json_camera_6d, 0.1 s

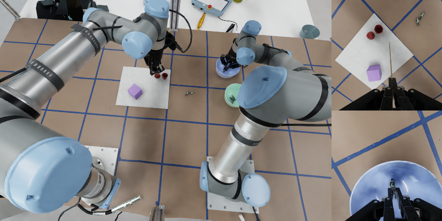R 389 -273 994, -1 34 94, 88 45 -15, 12. L -64 -184 746, -12 41 90, 66 72 -24, 2. Camera 883, 1 -33 -94
{"right": {"position": [0.389, -0.273, 0.994], "rotation": [0.477, -0.825, 0.304, 0.879, 0.453, -0.149], "gripper": 0.012}, "left": {"position": [-0.064, -0.184, 0.746], "rotation": [0.746, -0.561, 0.359, 0.655, 0.716, -0.240], "gripper": 0.002}}

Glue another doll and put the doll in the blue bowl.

{"right": {"position": [0.388, -0.275, 0.987], "rotation": [0.571, -0.770, 0.285, 0.821, 0.542, -0.181], "gripper": 0.030}, "left": {"position": [-0.064, -0.184, 0.746], "rotation": [0.745, -0.561, 0.359, 0.655, 0.716, -0.240], "gripper": 0.000}}
